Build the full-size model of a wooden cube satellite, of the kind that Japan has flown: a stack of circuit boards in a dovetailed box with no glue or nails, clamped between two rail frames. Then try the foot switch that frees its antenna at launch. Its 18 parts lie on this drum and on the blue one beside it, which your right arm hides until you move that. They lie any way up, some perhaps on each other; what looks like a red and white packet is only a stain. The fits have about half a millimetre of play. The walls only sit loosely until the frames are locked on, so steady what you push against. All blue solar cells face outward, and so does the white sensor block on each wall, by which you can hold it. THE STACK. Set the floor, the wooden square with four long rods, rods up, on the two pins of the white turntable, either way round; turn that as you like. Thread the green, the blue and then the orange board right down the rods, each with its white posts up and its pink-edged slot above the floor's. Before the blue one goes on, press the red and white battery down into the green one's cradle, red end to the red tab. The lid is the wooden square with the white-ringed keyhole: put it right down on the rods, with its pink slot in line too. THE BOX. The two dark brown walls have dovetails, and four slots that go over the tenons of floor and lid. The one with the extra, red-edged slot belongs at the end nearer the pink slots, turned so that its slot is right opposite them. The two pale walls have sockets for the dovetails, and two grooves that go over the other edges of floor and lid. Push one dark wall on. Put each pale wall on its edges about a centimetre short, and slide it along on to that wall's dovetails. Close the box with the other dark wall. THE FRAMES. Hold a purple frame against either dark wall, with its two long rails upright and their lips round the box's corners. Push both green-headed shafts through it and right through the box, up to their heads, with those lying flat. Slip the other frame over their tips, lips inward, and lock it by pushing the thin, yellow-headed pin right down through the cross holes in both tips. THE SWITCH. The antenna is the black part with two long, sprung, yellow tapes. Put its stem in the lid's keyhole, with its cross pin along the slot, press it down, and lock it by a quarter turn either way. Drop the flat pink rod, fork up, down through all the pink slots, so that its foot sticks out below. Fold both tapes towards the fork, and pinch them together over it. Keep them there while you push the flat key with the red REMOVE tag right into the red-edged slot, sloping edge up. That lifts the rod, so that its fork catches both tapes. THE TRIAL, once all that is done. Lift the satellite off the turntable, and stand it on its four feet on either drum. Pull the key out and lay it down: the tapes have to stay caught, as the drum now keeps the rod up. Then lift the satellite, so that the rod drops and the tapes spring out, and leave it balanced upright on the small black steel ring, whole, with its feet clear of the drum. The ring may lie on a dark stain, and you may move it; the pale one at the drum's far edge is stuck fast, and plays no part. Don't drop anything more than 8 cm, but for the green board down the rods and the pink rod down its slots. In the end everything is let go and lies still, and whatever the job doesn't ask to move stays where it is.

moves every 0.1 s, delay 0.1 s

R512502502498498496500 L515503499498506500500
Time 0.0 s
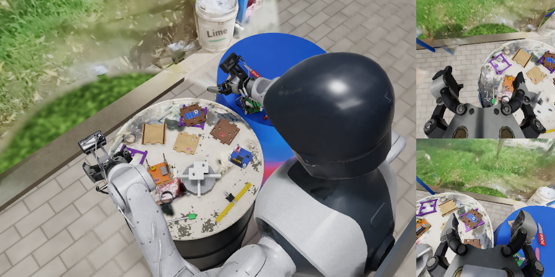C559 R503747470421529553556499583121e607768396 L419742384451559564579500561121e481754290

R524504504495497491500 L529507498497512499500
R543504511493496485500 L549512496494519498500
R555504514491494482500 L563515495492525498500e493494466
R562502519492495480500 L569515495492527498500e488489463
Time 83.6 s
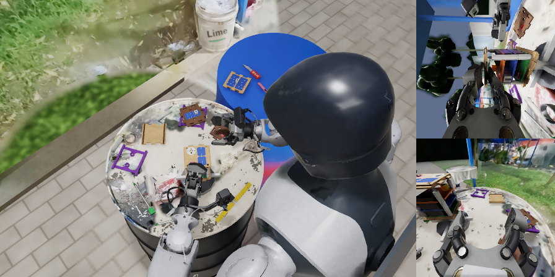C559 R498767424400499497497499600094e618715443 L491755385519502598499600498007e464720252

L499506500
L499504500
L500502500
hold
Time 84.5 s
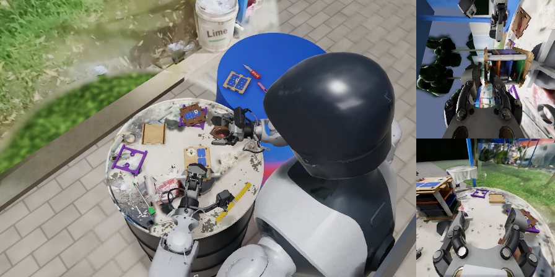C559 R498767424400499497497499600094e619714443 L491757385519502598499600498016e465721252

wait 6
R508505507502494497494 L499500494
R515510514504488493494 L498500488
R526517533508482489468 L498501479
R533521540509476487471 L497501472
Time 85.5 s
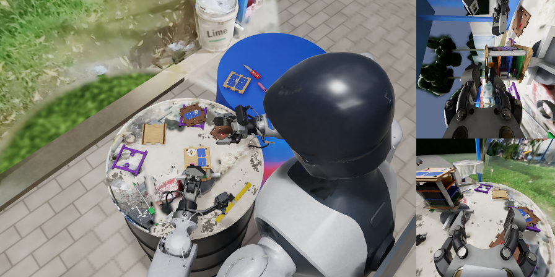C559 R505772426403509476476497597077e621711443 L489756380519501598499600499016e465718249

R535523550511476486483 L497503475
R534522548511475486500 L499503482
R533523545510474485471e469503505 L501502491
R532524543510474485471e455509504 L502501496
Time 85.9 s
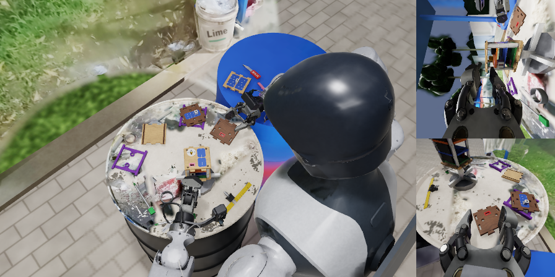C559 R522782443425534443438495578049e615708444 L487757373518502598499600498016e466713245

R522519534508480489482 L503501499
R515516524506485491500 L503501499
R507510511503492495500 L503501500
R500505503501498498500 L503500500
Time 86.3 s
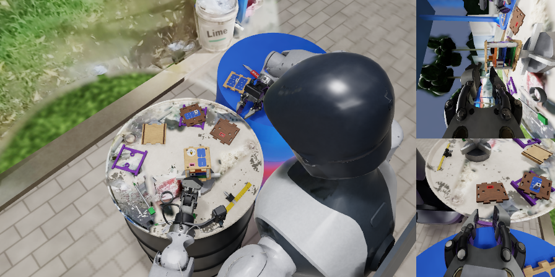C559 R529787454443547432423497563032e602711445 L488757373518502598499600498016e467712244

R499501498 L502500500
hold
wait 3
R494507492
R488514486501499500500
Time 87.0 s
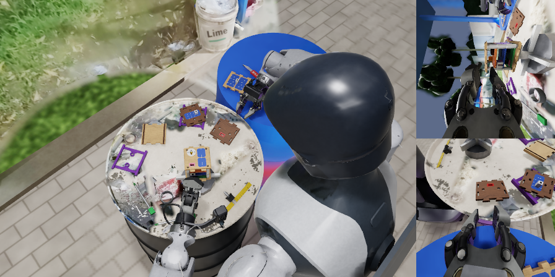C559 R529789454444548432422498563032e600712444 L488757373519502598499600498016e467712244

R486514482
R489516482
R497513487500499498468
R502507495500500498468
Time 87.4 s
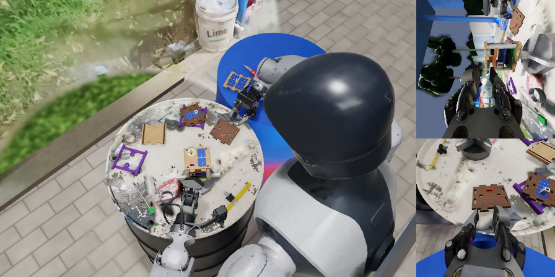C559 R523792448444547432422496562025e598713444 L488757373519502598499600498016e467712244

R502503500501500499481
R502503501501500499481
R502503501501500499481
R502503501
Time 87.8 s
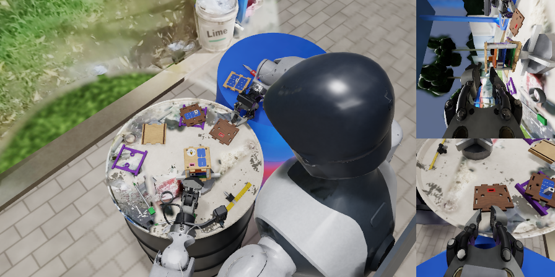C559 R523793447444547432422497562019e599713444 L488757373519502598499600498016e467712244

R502503501
R502503501
R502503501
R502503501
R502503501
R502503501
R502503501
R502493501
R502483501
R501484501
R499491502
R500498501
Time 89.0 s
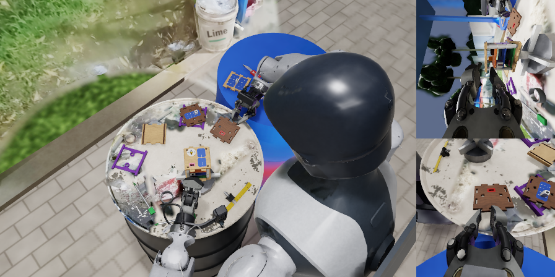C559 R524789447445548432421497562019e601710445 L488757373519502598499600498016e467712244

R499498502
R499498502
R500499501
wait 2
R499489500 L497488505500499495500
R499480500 L494477510499497491500
R492468491489506507490 L491460520499496484500
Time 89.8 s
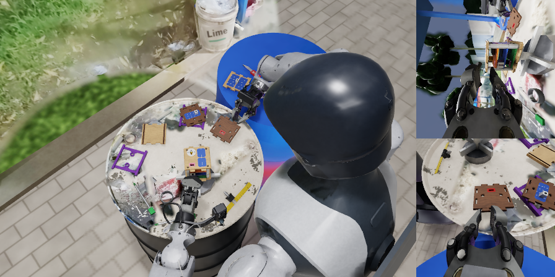C559 R524785447445549432421498562019e604709445 L487754374516503599507600496016e466712245

R486461481479511513490 L489451527499494476500
R486465475474512512490e514502500 L492453528500496473509
R486468474472513510490e511502499 L497462526501498472509
R486470473472513507490 L500470523501500471510
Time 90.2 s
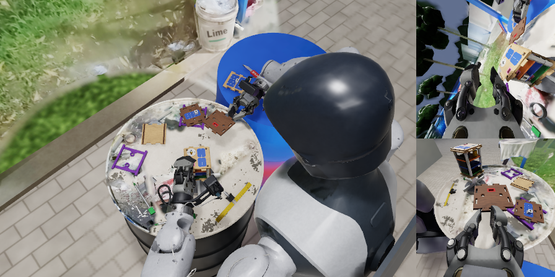C559 R516769439426512433434509575019e609708445 L483738385510501600546589495024e464713248

R486470473472513505490 L504475521502502471506
R486469472471512503490 L504482518504503471506
R486468471470512501490 L504488516504504471500
R485467470469509499490 L503498511503504477500
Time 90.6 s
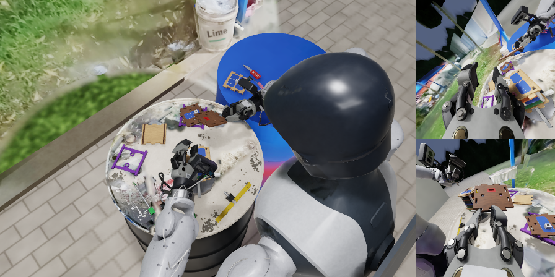C559 R510757430415486449447535577019e614708445 L485731392512493599576565495031e463717253

R484465470468507499490 L503503507503503484500
R483464470469505498490 L500504503501501492500
R484465468469502497490
R482462466469498497490
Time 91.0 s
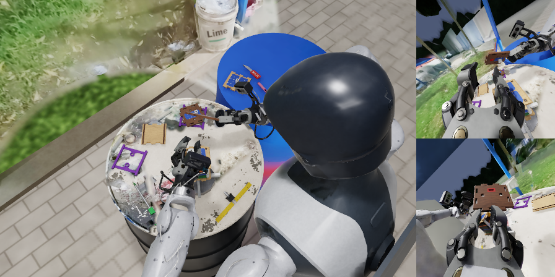C559 R502740419409468473458573554019e614705445 L486731394514488598587549494032e463722256

R481462464468495497490
R485468470476494499490e493502501
R489477475483494500490e498507500
R495489491490498500490
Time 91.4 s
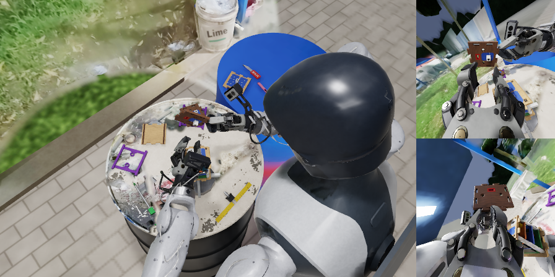C559 R496728409410462481458588521019e611704445 L486731394514488598587549494032e463722256

R499497494497499500490
R500500498
hold
hold
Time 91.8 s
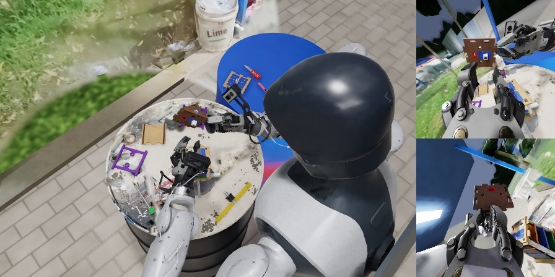C559 R495727408410461481458589519019e611704445 L486731394514488598587549494032e463723257

hold
L501499512
L502497524
L503494527501501500500
L503494525
L503495522
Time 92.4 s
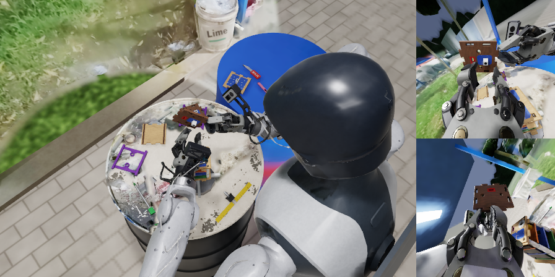C559 R495727408410461481458589519019e610705445 L487730404514488598588548493032e462727264

L504495521
L503497512500501500469
L502498504500501500469
L501499501500500500481
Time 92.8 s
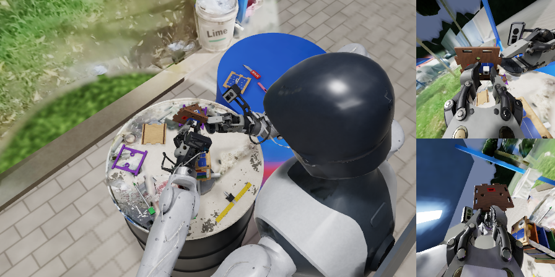C559 R495727408410461481458589519019e610705445 L488730409515488598587548493012e461729269

L500498501500500501489
L500498501500500501489
L500499501500500500489
hold
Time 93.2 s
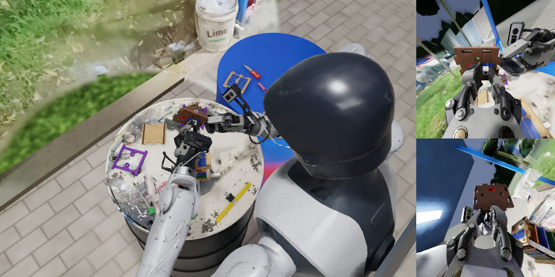C559 R495727408410461481458589519019e610705445 L488729409515488598587548493012e461729269

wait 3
R501501499500499500516
R501501499500499500516
R500501500500500500513
hold
hold
